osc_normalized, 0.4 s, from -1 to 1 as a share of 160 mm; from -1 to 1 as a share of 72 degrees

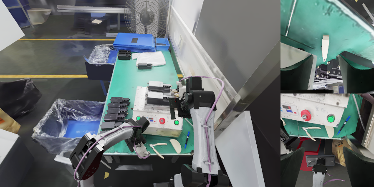R 274 -269 309, 46 1 -89, 0 -100 -1, 87. L 285 -3 59, 8 1 -100, -49 87 -3, 58. Camera -70 -49 863, 69 -3 -73, -6 -100 -2

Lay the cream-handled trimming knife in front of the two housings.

[0.000, 0.000, 0.000, 0.000, 0.000, 0.000, -1.00, -0.006, 0.008, -0.088, -0.002, 0.005, 0.006, -0.31]
